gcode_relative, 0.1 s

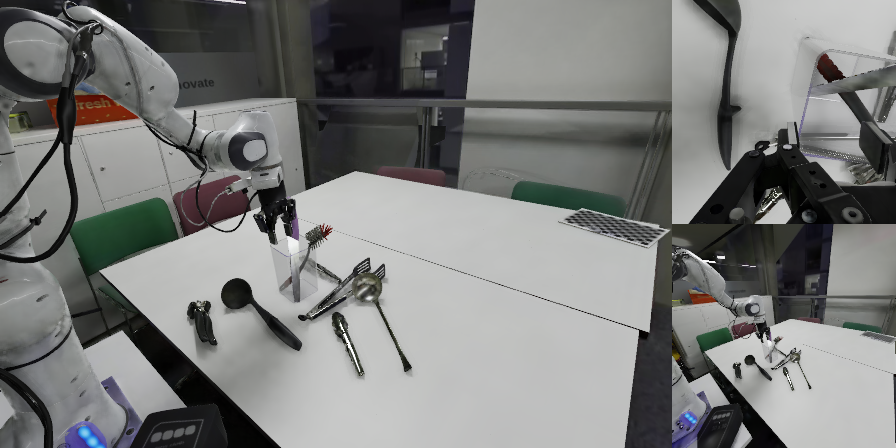R 554 59 206, 3 -7 -100, 100 6 3, 51. Camera 30 -659 637, 66 63 -42, 67 -74 -6

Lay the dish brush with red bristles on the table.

G91 G1 X4.5 Y-2.9 Z2.5 A-1.2 B-0.4 C4.0 S62.6
